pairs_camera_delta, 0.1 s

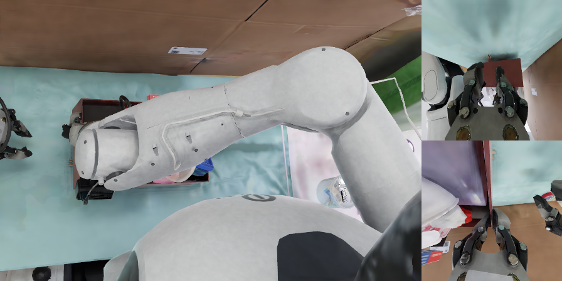R -260 -27 830, -47 -18 86, -88 -2 -48, 3. L -368 5 807, 18 27 95, 16 -96 24, 23. Camera 972, 37 -17 -91

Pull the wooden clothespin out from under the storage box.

R: position x=+14 y=-4 z=-12 rotation rx=-0.3 ry=-2.8 rz=+0.9 grip=-3 | L: position x=+0 y=+0 z=+0 rotation rx=+0.1 ry=+0.0 rz=+0.1 grip=+1
